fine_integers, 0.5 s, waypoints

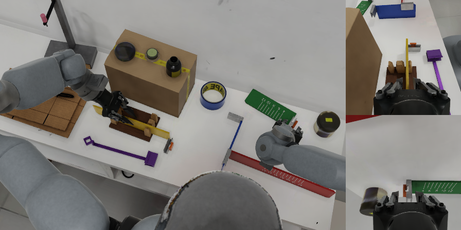R 610 -155 38, 68 -19 -71, 26 97 -1, 39. L 429 342 75, 5 -59 -80, -100 3 -8, 24. Camera -80 18 1300, 42 15 -90, 34 -94 0
61018,-15500,3760,3055,23378,-1388,3893,42948,34176,7458,18316,-19308,6851,2419

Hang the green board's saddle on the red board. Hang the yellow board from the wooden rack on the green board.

62229,-15756,2548,3078,23381,-1374,4010,43030,33186,6011,18303,-19319,6838,2450
